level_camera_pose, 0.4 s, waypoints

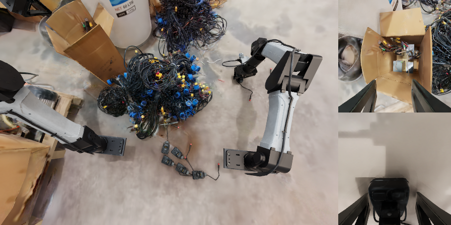R 431 722 410, -1 100 -4, 100 1 10, 62. L -432 273 433, 15 85 51, 67 29 -68, 50. Camera 738, -4 97 24, 100 4 0
R608680353499600496600501510062 L392568358515585551567529432050

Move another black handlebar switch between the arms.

R607681353500600498600500509062
